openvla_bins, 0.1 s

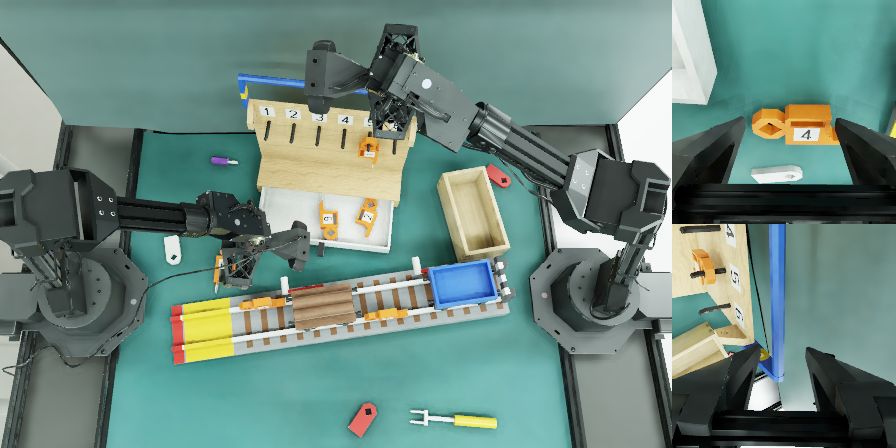R 85 -206 808, 5 -19 98, 10 -98 -20, 34. L -204 65 1048, -34 30 89, -3 94 -33, 67. Camera 1035, 1 -33 -94

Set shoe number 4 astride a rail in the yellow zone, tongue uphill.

128 128 128 128 128 128 125 128 128 128 128 128 128 254
